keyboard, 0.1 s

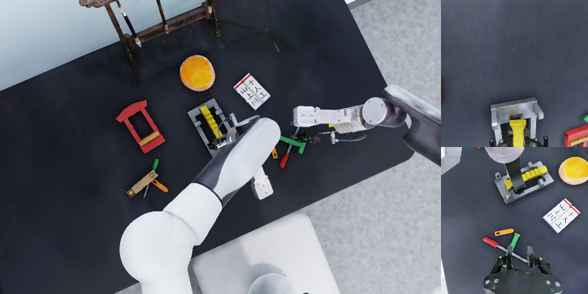R 199 1172 185, -62 78 -1, -2 0 100, 27. L 6 1235 167, -27 96 10, -86 -20 -47, 18. Camera 1274, 0 99 12, 100 0 0

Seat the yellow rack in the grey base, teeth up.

L> a1 f2 w1 k1 x18
